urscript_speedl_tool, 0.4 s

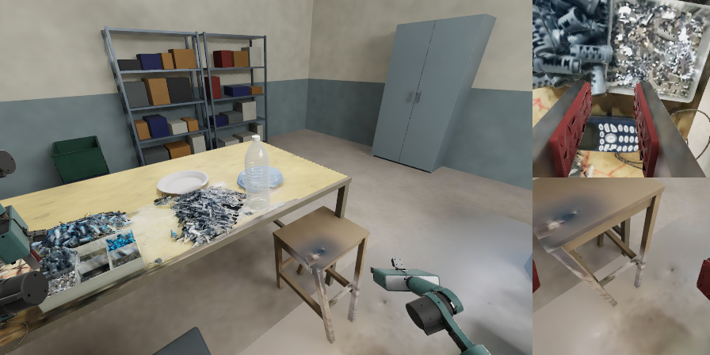R 406 649 564, 0 58 81, 100 2 -2, 86. L -628 471 451, 7 99 8, 70 0 -72, 22. Base. Head 0 26. Camera 582, -1 45 89, 100 1 0

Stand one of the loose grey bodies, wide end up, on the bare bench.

speedl(in_tool([0.000, 0.000, 0.000, 0.00, 0.00, 0.00]), a=5) # right
rq_move(0) # right
speedl(in_tool([0.000, 0.000, 0.000, 0.00, 0.00, 0.00]), a=5) # left
rq_move(189) # left
set_base([0.047, 0.013, -0.076])
set_head([0.00, 0.00])
